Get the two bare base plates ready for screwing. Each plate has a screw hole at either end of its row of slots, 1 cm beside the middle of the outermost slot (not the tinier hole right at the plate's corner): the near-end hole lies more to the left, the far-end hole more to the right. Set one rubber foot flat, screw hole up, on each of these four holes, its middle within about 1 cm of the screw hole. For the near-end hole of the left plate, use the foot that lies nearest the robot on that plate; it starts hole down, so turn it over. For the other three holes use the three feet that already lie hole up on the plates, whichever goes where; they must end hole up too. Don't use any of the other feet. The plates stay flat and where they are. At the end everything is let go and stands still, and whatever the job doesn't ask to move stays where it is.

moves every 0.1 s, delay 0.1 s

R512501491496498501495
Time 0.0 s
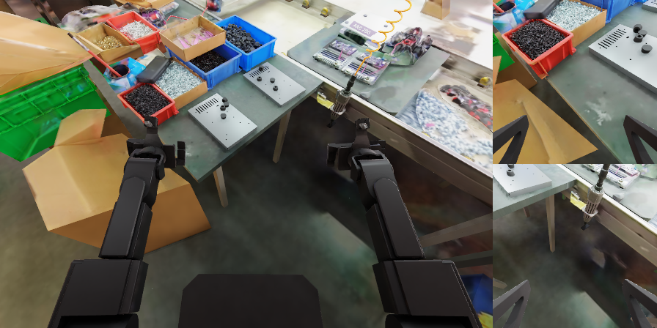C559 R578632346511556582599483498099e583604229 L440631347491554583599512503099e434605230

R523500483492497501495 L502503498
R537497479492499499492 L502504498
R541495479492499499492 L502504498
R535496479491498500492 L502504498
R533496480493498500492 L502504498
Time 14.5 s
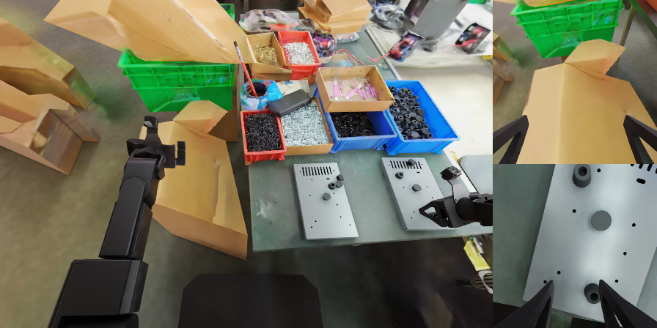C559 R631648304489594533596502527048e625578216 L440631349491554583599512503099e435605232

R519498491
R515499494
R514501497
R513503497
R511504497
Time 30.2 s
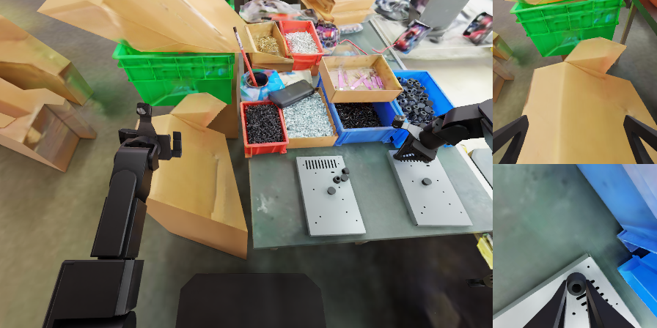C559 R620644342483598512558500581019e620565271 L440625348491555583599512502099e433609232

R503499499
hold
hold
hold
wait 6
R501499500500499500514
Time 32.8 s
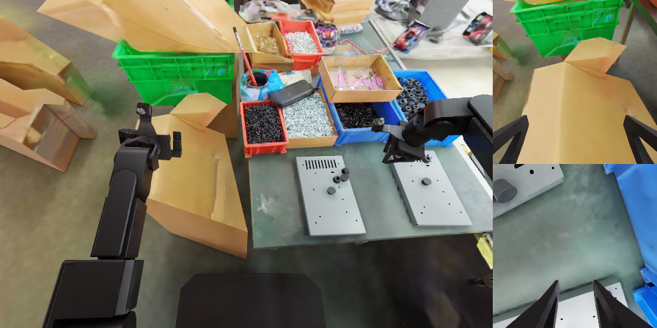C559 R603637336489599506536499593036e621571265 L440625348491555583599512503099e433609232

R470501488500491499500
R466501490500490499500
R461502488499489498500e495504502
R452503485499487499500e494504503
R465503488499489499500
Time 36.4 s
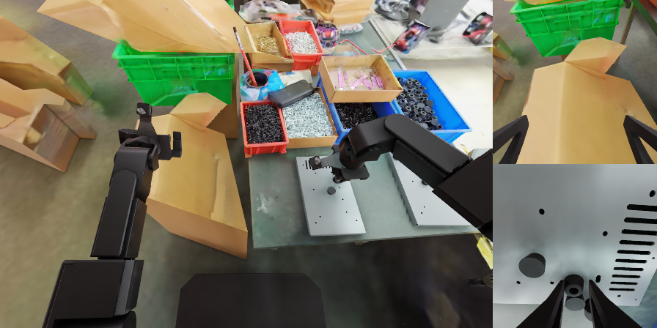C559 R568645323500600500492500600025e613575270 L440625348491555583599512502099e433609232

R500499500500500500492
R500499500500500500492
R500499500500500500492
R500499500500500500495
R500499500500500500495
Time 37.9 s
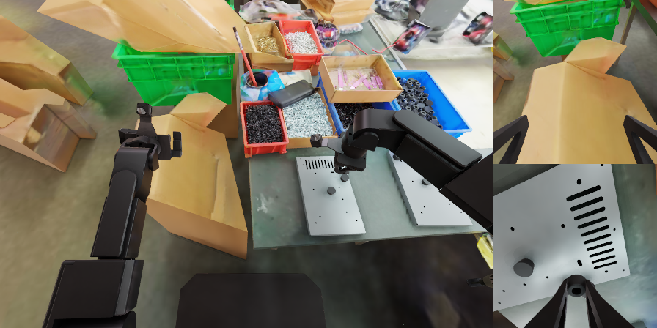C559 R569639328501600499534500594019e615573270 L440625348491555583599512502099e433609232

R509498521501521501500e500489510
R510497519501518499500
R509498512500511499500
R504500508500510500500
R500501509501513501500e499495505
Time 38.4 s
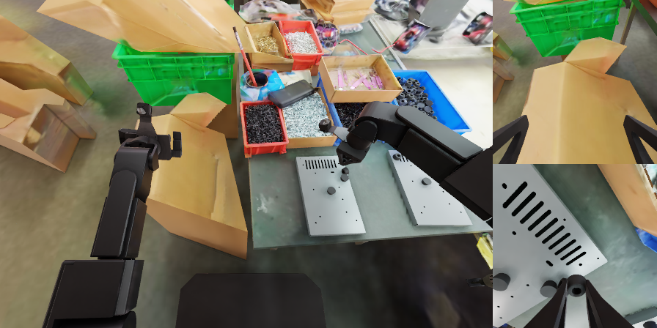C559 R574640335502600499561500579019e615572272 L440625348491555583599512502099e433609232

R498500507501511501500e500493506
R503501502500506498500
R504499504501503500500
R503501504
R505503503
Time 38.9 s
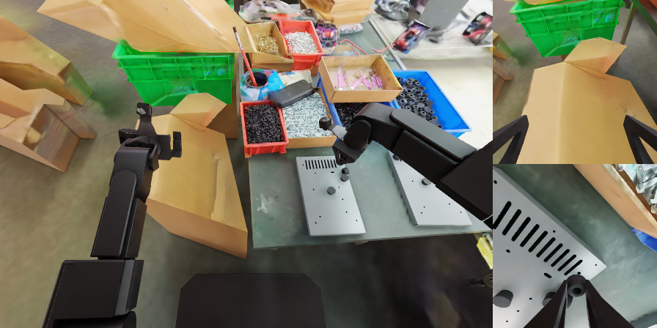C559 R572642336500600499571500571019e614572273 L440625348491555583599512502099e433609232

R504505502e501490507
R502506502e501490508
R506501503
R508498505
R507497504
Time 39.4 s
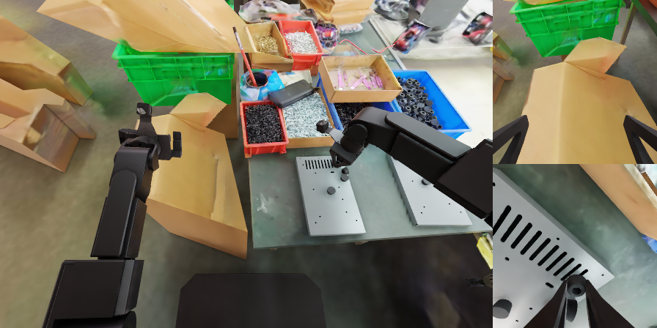C559 R571645336498600499570502571019e613571275 L440625348491555583599512502099e433609232

R508497504
R508497504
R508498504
R506497503
R504498501
R504498501
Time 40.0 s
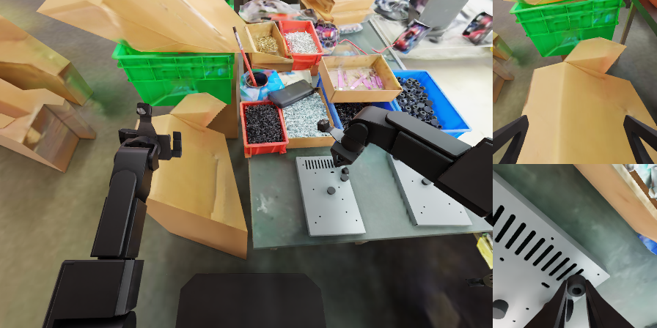C559 R572645336499600499571501571019e613570275 L440625348491555583599512502099e433609232

R504498501
R503498501
R502498500
hold
hold
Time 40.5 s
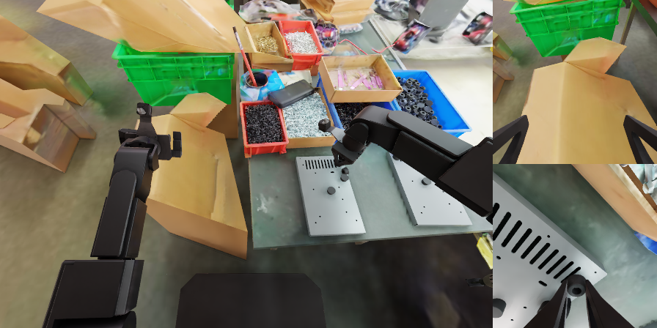C559 R573645337500600499571501571019e614570275 L440625348491555583599512502099e433609232

hold
hold
R500499500500500500514
R500499500500500500514
R500499500500500500511
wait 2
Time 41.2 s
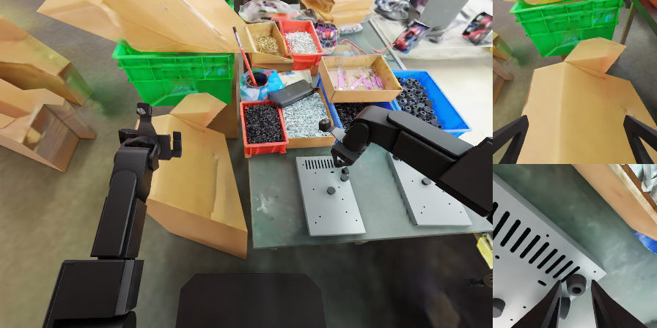C559 R573645337500600499571501571031e614570275 L440625348491555583599512502099e433609232

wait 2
R500489500
R500480500
R496479498500493497516
R492482497499486494516
R487489490498482492510e498484515
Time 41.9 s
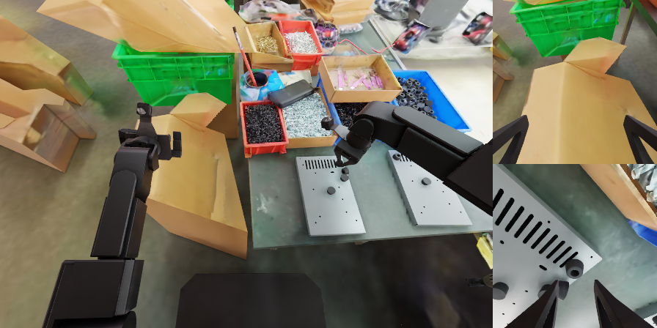C559 R574640335505600498568499574042e615568275 L440625348491555583599512502099e433609232

R485495483497481492500e498483515
R486496478496481491500
R486497477496482491500
R483498476497481492500
R480498476497481492500e492488515
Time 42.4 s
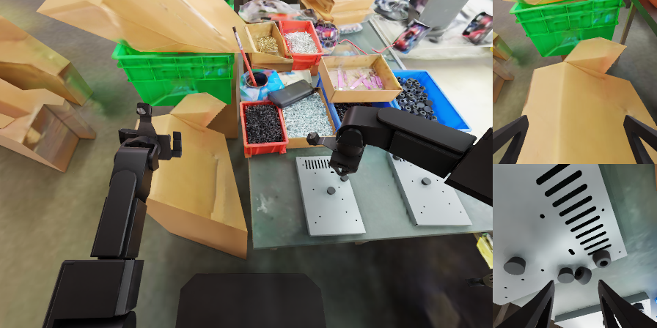C559 R571638327523597495542494590046e615563280 L440625348491555583599512502099e433609232

R478498477496481493500e489485520
R481497478496480492500
R481500479496481492500
R478504479496481493500
R476503487497486497500e481490520
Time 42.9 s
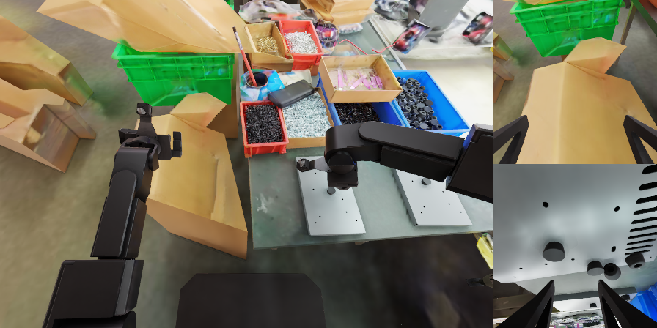C559 R568638316540592498514496599046e612559285 L440625349491555583599512502099e433609232

R481502493498487497500e481488521
R486502496498487496500
R486505495498489497500
R486505496498491498500e480492517
R489506499499495499500e481488518
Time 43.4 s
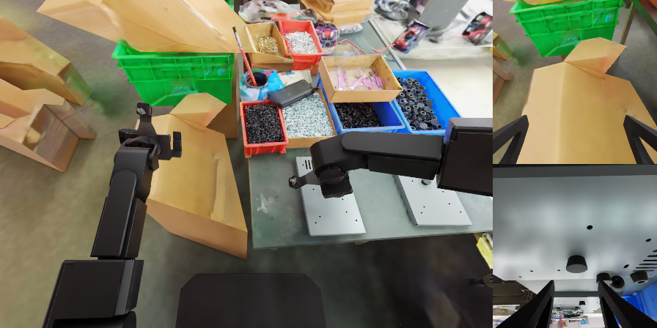C559 R565641313546589502496500600046e606556291 L440625348491555583599512502099e433609232

R491504501499496499500
R490507500
R491509499
R491510499e482493513
R490508498e480489516
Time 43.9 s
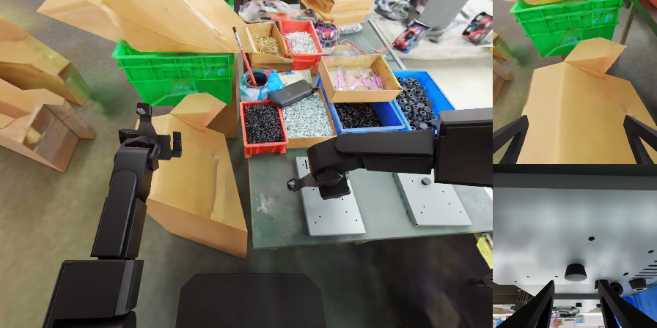C559 R564643313547588503494500600046e603553295 L440625349491555583599512502099e433609232

R492501501500497499500
R491498503
R492500499
R492500499
R492500499
R492500500
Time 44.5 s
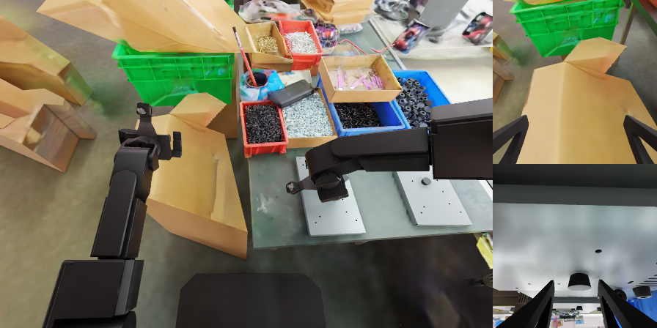C559 R564645313547588503493501600046e599551298 L440625348491555583599512502099e433609232

R494500500
hold
hold
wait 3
R500499500500500500495
R500499500500500500495
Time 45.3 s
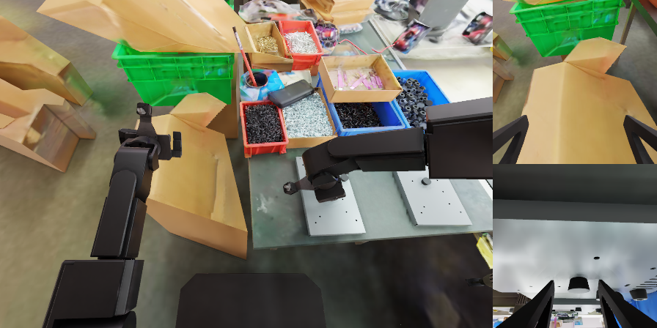C559 R562645313547588503492501600046e598551299 L440625348491555583599512502099e433609232

R500499500500500500492
R500499500500500500492
R500499500500500500492
R500499500500500500492
R500499500500500500492
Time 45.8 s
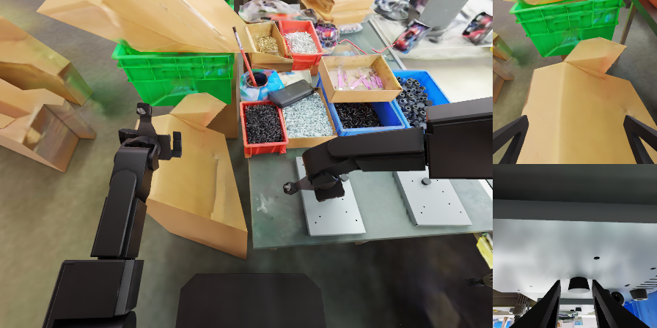C559 R562645312547588503492501600032e598551299 L440625348491555583599512502099e433609232

R500499500500500500492
R500499500500500500492
R500499500500500500492
R500499500500500500492
R500499500500500500492
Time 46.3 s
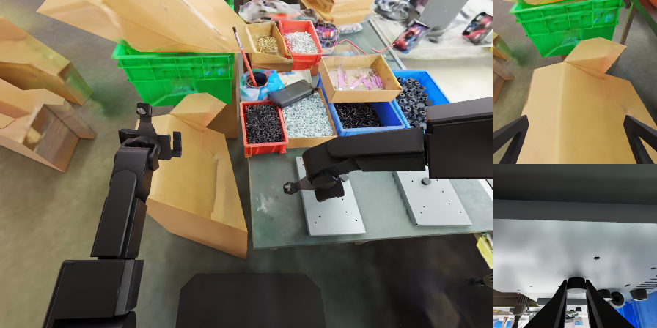C559 R562645312547588503492501600019e598551299 L440625348491555583599512502099e433609232

R500499500500500500495
R500499500500500500495
R500490500500500500506
R500480500
R499482502500500509500
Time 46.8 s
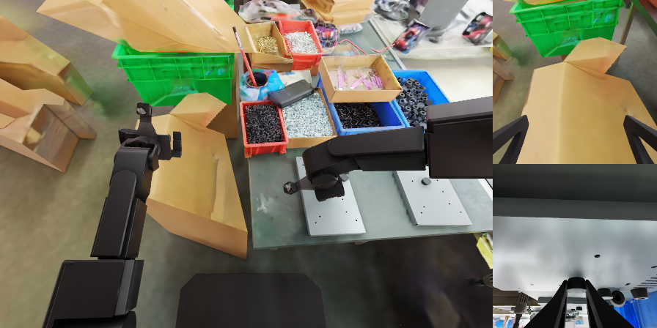C559 R562643313548588502492501600019e599550299 L440625348491555583599512502099e433609232

R500489500499500518500e523476495
R510492499499502519500e531478488
R514490500499501517500
R509493496499501519500
R507492496499502520500
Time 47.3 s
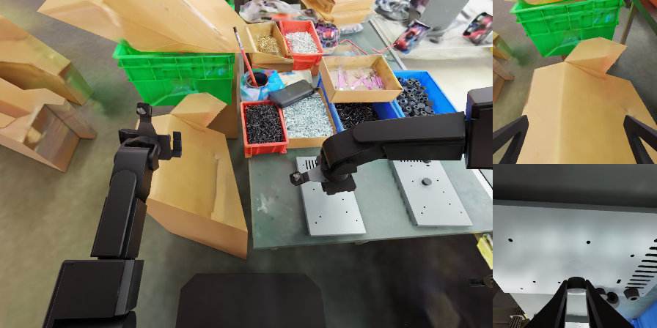C559 R560640313519598501491501600019e608542296 L440625348491555583599512502099e433609232

R507493495499502520500
R509495495499502519500
R510497493498502519500
R510499491498502519500
R512501492498503519500
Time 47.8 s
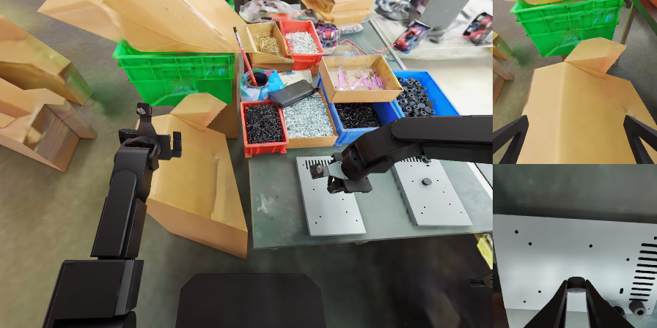C559 R558637310480598498489500599019e619539287 L440625348491555583599512502099e433609232

R515501495498503518500
R516503496498503517500
R515503496498503518500e516508478
R514505497498503518500e513511480
R514506498498505517500
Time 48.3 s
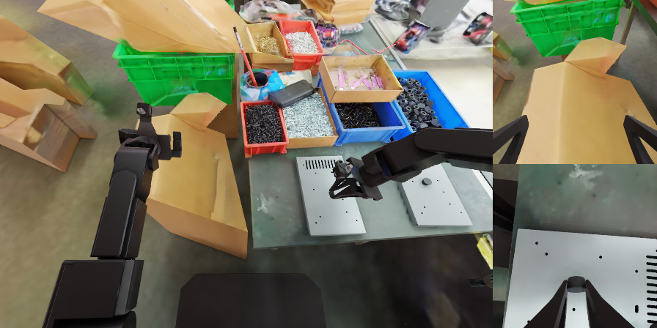C559 R558637307445583493488500599019e626541279 L440625348491555583599512502099e433609232

R515507500498504517500
R514507500498503517500
R514508502498504514500
R510507502499503512500
R506505501499501508500
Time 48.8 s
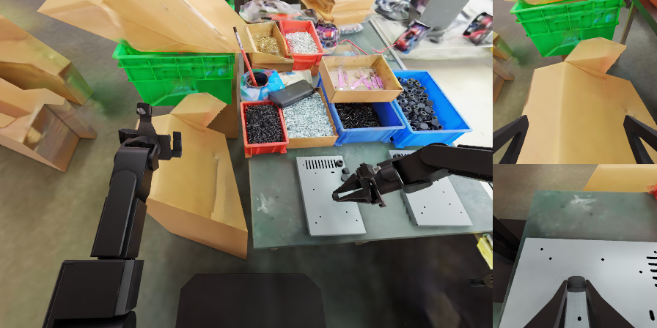C559 R561638306421561493491501600019e627546276 L440625348491555583599512502099e433609232

R502505501499501506500
R499506501500500504500
R501510498
R501510499
R500510498
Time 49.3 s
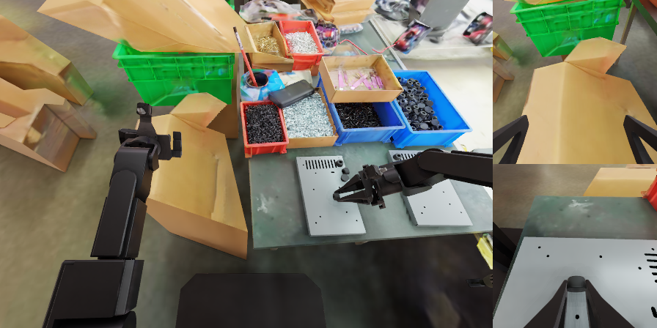C559 R562640307416554493492500600019e625549277 L440625348491555583599512502099e433609232

R500511497
R500509496
R501506496
R501504497
R501503497
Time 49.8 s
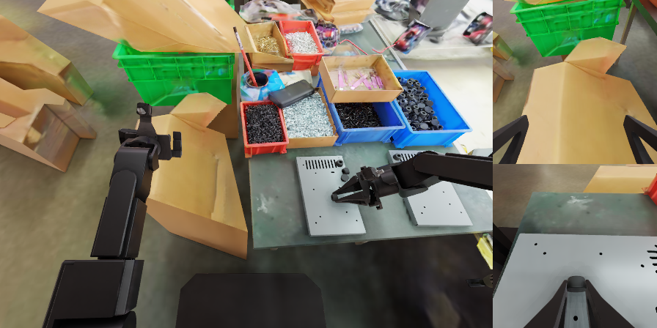C559 R562642307416554493492500600019e624551277 L440625348491555583599512502099e433609232

R501503497
R500502497
hold
hold
hold
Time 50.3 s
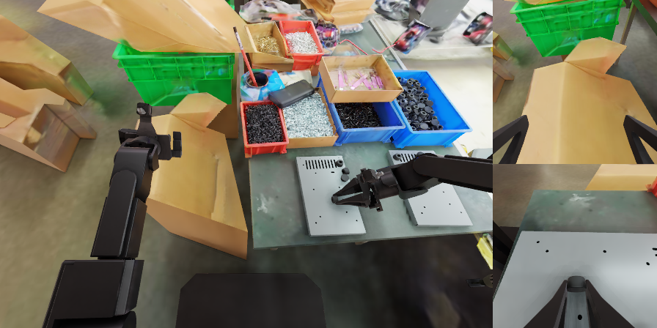C559 R562643306416554493492501600019e624551277 L440625348491555583599512502099e433609232

hold
R500499501500500500523
R500499501500500500523
R500499500500500500516
hold
hold
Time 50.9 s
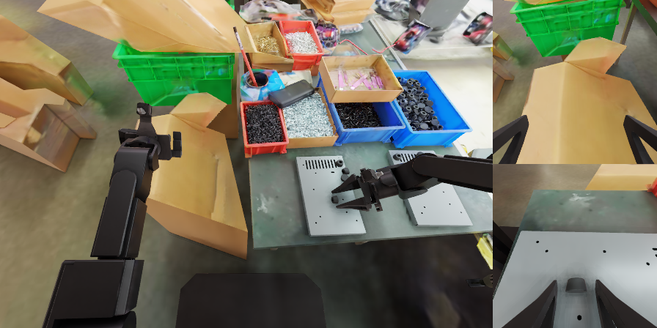C559 R562644306416554493492501600040e624551277 L440625348491555583599512502099e433609232

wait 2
R500489500
R500479500
R499479501501500492508
R506484505504501483508
R504485504504501482505
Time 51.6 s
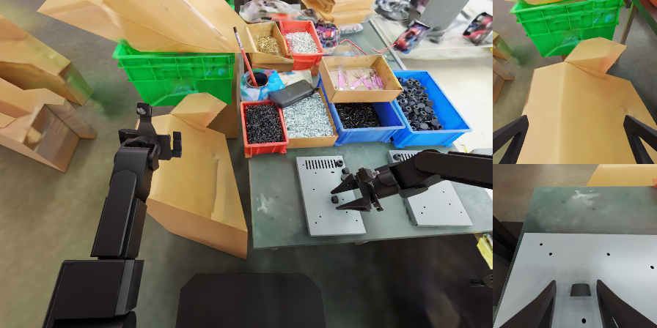C559 R562642305423563492492502600045e625549277 L440625348491555583599512502099e433609232

R501486501503500483500
R499486501503499483500
R500486503503500482500
R500487501503500482500
R499489499502499482500
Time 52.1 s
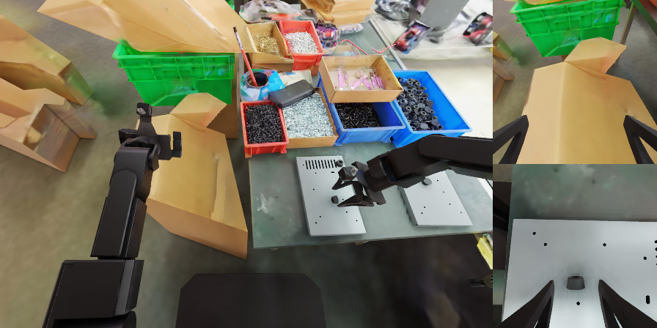C559 R562640307450587495493501600047e627543277 L440625348491555583599512502099e433609232

R497492496501499482500
R494494496502498482500e493502507
R487495496502497482500e488506512
R483494499502498484500
R486498496501497484500
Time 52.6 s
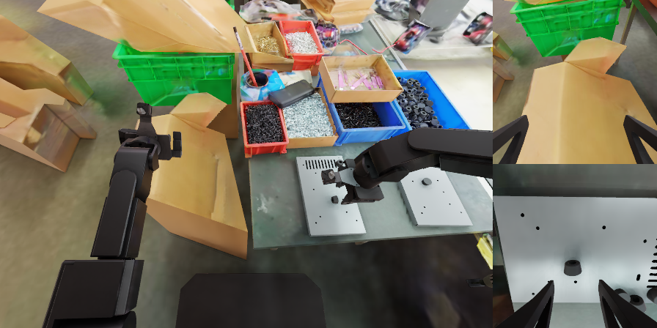C559 R564638307486599499494500600047e624543280 L440625348491555583599512502099e433609232

R491501495500498482500
R494501496500498481500
R494500499501497482500
R495499499502498482500
R497500499502499481500
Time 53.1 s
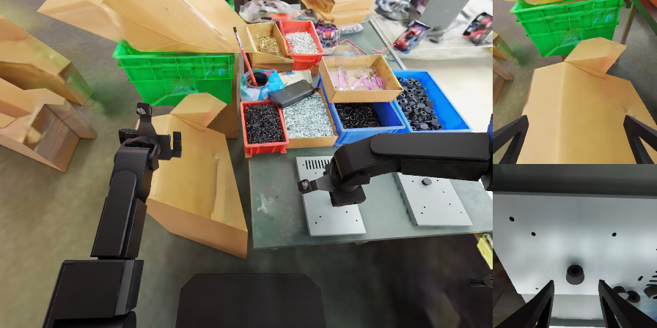C559 R563640307521598501493500600047e614548289 L440625348491555583599512502099e433609232

R496500498500498483500
R497501498500498486500
R501501500501500489500
R504501500500500492500e480488517
R503504500500500495500e481485517
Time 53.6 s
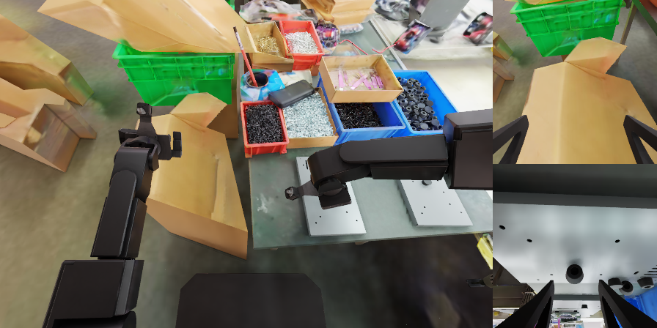C559 R561640305544590503493501600047e604551295 L440625349491555583599512502099e433609232

R504502506501498496500
R503504506
R505506502
R503507501
R502505500e493497505
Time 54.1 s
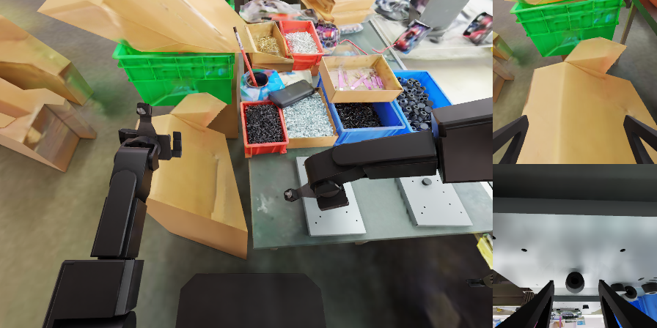C559 R561643307546589503493500600047e600549299 L440625348491555583599512502099e433609232

R502504498e494496504
R503500499
R502497504
R502497504
R502497504
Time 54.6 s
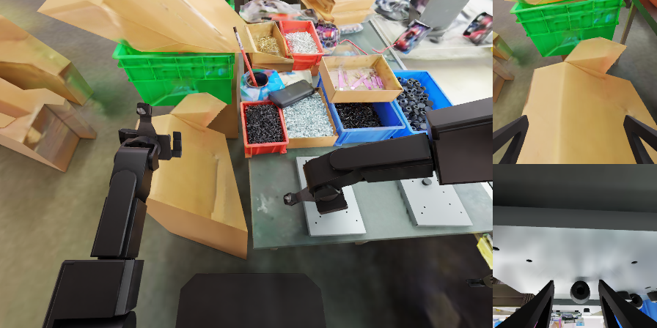C559 R561645305547588503492501600047e598550299 L440625348491555583599512502099e433609232

R501497503
hold
hold
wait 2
R500499500500500500495
R500499500500500500495
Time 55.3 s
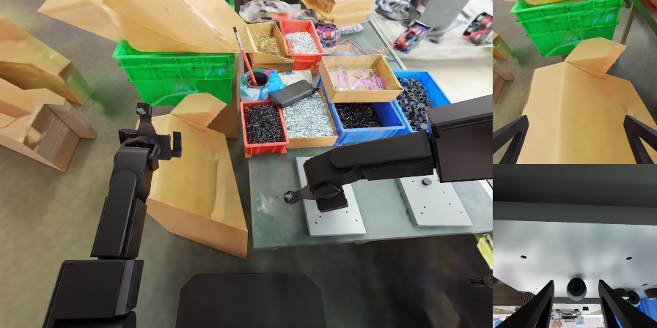C559 R562644306547588503492501600046e598549300 L440625348491555583599512502099e433609232

R500499500500500500492
R500499500500500500492
R500500500500500500492
R500500500500500500492
R500499500500500500492
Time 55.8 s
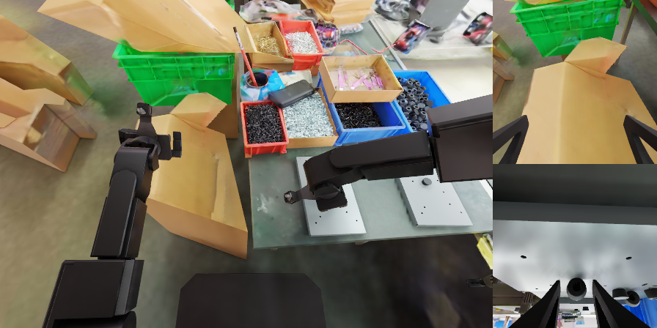C559 R562644306547588503492501600032e598549300 L440625348491555583599512502099e433609232

R501499500500500500492
R501499500500500500492
R501499500500500500492
R501499500500500500492
R500499500500500500492
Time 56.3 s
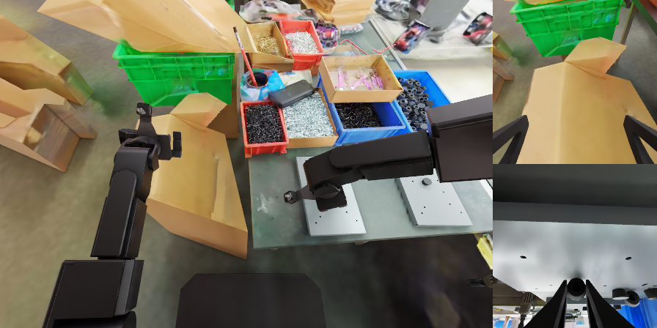C559 R562644306547588503492501600019e598549300 L440625348491555583599512502099e433609232

R501499500500500500495
R500499500500500500495
R500490500500500500506
R501480500
R498481503500500509500
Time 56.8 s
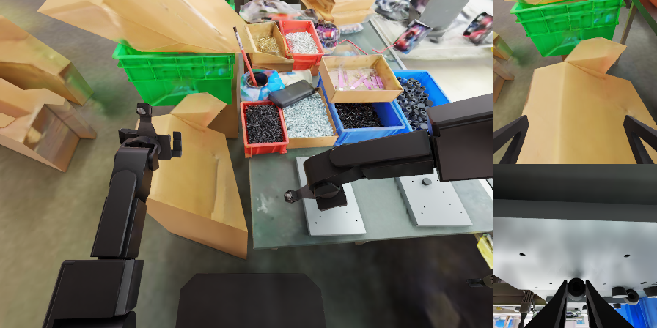C559 R562643307548588503492501600019e599548300 L440625348491555583599512502099e433609232

R497487503499500518500
R502491508498502520500
R501492514499502520500
R497493520500502520500
R499495522500503519500
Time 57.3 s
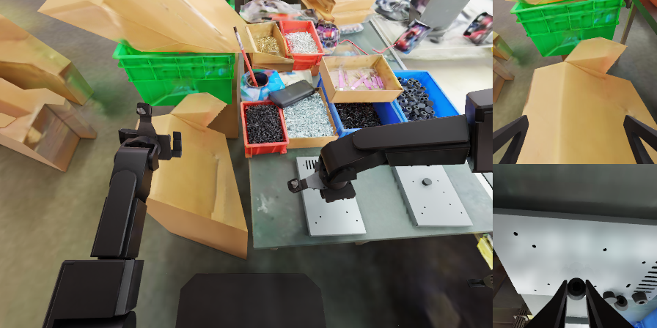C559 R556639308517599499489503599019e607542297 L440625348491555583599512502099e433609232

R502496525500504518500
R502496526500504518500
R500496528500504518500
R501497529500504518500
R502499528500504518500e507506492
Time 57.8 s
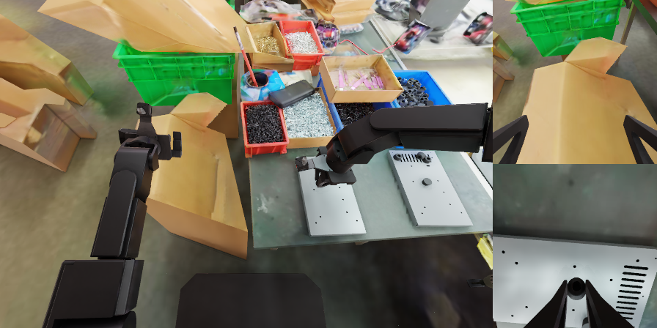C559 R551638317480598495488502599019e611540294 L440625348491555583599512502099e433609232

R503500526499504518500e505510493
R502503523498505519500
R503506522498504518500
R500505521498503518500
R494505521498503518500
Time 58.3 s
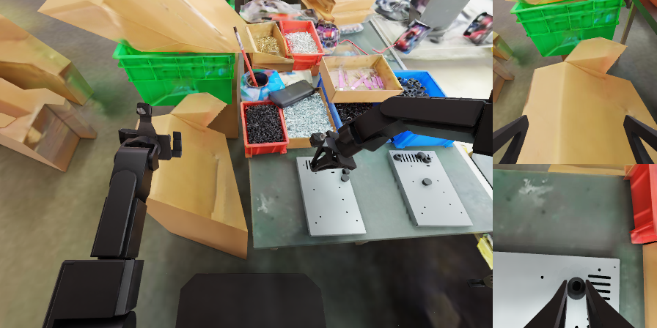C559 R549636328446584494490500600019e611543293 L440625349491555583599512502099e433609232

R491507518498502519500
R493509516498502519500
R498511511498502515500
R500512507498502512500
R500510502498502509500
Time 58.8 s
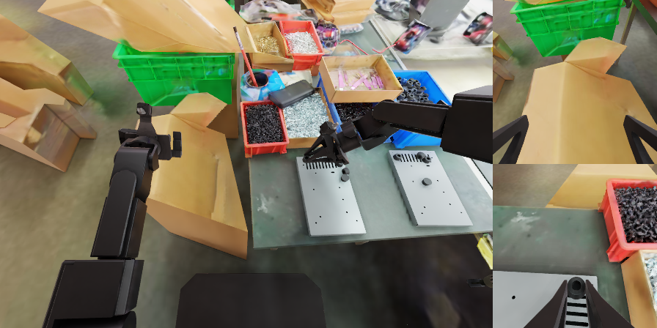C559 R545637336421561493491499600019e604549296 L440625349491555583599512502099e433609232

R502512499498501506500
R502513496498500503500
R502515496
R499514495
R499513495
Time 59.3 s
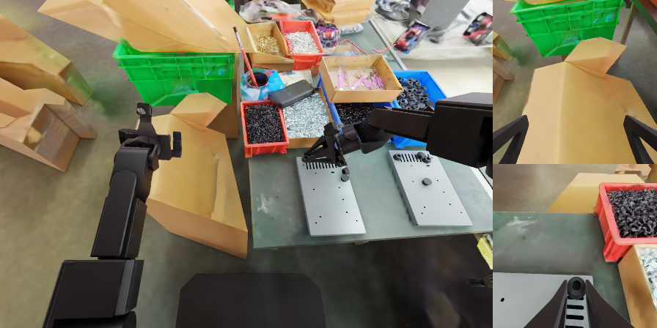C559 R545640337416554493492500600019e599553297 L440625349491555583599512502099e433609232

R499514494
R499512494
R500509494
R499507495
R499505495
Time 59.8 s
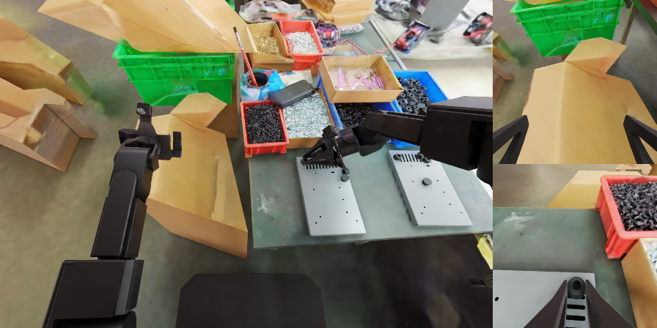C559 R546642337416554494492500600019e597555298 L440625349491555583599512502099e433609232

R498505495
R498505494
R498505494
R498504495
R499502497
hold
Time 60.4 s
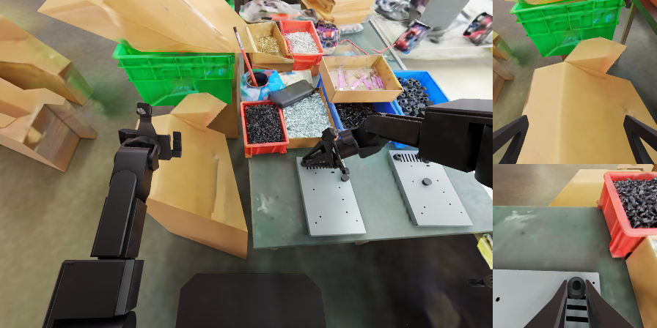C559 R545644336416554493492501600019e597556297 L440625349491555583599512502099e433609232

hold
hold
R500500500500500500514
R500499500500500500514
R500499500500500500511
hold
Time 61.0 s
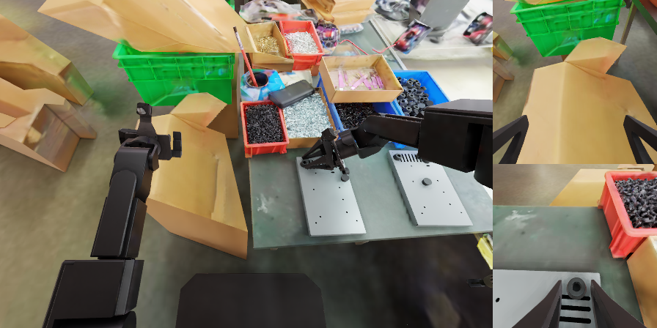C559 R545644336416554493492501600031e597556297 L440625349491555583599512502099e433609232

hold
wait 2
R500489500500500500506
R500479500500500500506
R493462500
R494450506
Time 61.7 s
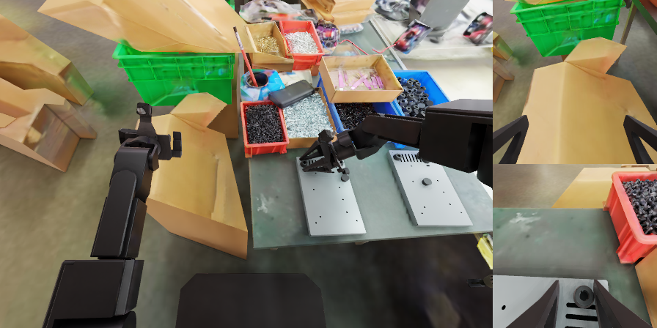C559 R543642334417556491491503600036e598555297 L440625349491555583599512502099e433609232

R486449507503501502500
R477456503502500502500
R482472499501499503500
R495482501502499503500e508496496
R506491505
